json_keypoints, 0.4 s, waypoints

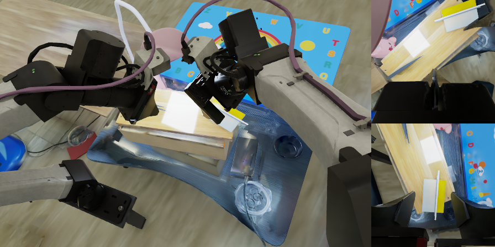R 289 28 239, 17 67 -72, 97 -26 -1, 77. L 216 148 264, 54 -37 -76, -57 -82 0, 0. Camera -34 -135 761, 40 34 -85, 37 -91 -19
{"right": {"points": [268.1, -52.6, 325.9, 242.3, 40.4, 239.7, 335.5, 15.3, 238.9]}, "left": {"points": [151.9, 192.6, 354.4, 210.6, 139.7, 263.6, 222.1, 156.1, 263.6]}}

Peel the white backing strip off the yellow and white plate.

{"right": {"points": [269.0, -52.7, 323.6, 243.4, 40.7, 237.5, 337.6, 14.8, 236.8]}, "left": {"points": [151.8, 192.6, 354.7, 210.6, 139.7, 263.8, 222.1, 156.1, 263.9]}}
